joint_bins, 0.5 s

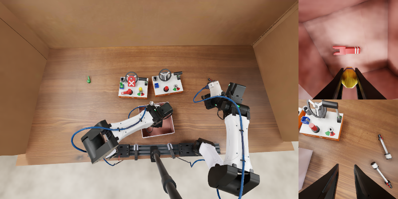R joints -19 64 52 -48 -20 -31, 274 -284 188, 54 16 -82, 29 -96 0, 30. L joints -58 96 60 -51 -1 -50, 156 3 73, 3 -3 -100, -13 -99 3, 22. Camera 31 33 899, 31 -1 -95, -2 -100 0

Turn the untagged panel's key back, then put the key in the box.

128 128 128 128 128 128 81 128 129 125 133 127 129 0
